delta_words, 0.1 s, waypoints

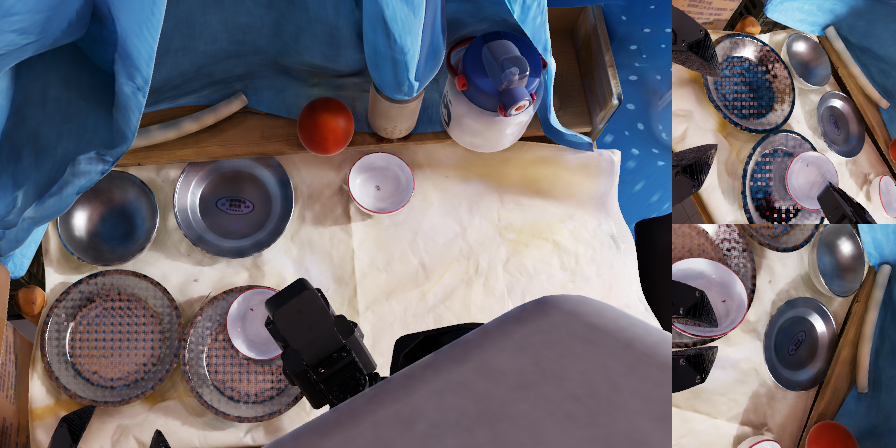R -55 843 208, -35 71 62, 83 -7 55, 18. L -228 804 66, -1 67 74, 87 37 -32, 67. Camera 887, 0 94 34, 100 0 0

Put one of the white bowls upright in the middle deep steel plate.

R left 1 up 2 tipaway 0 close 18 L near 1 tipaway 0
